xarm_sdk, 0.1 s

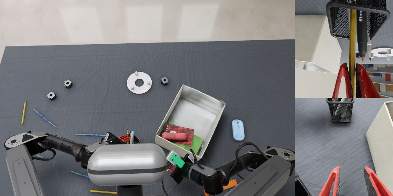R 207 -151 178, 43 48 -76, 75 -66 1, 30. L 333 33 168, 49 -50 -72, 63 77 -11, 6. Camera 27 -46 1208, 43 -2 -90, -5 -100 0
right.set_servo_cartesian([207.2, -150.8, 177.5, 179.3, -40.2, 49.1])
right.set_gripper_position(284)
left.set_servo_cartesian([332.7, 32.5, 167.6, -171.6, 43.6, 146.5])
left.set_gripper_position(60)

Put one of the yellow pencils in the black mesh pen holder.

right.set_servo_cartesian([207.2, -150.7, 177.4, 179.4, -40.2, 49.1])
right.set_gripper_position(286)
left.set_servo_cartesian([331.7, 35.5, 148.3, -171.1, 43.0, 147.7])
left.set_gripper_position(0)
